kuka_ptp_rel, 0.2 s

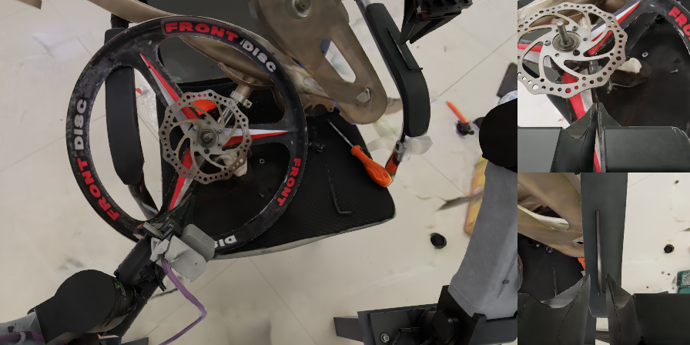R joints 0 131 149 -87 -3 -6, 461 -307 697, 36 4 -93, 12 -99 0, 15. L joints -62 88 4 81 -27 30, 228 77 587, 81 -58 -5, -52 -68 -52, 2. Camera 57 3 1044, 42 -8 -90, -9 -99 5

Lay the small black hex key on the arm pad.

R: PTP_REL {A1 1.43, A2 -8.11, A3 -10.77, A4 5.05, A5 0.71, A6 1.35}
R: GRIP(13.7)
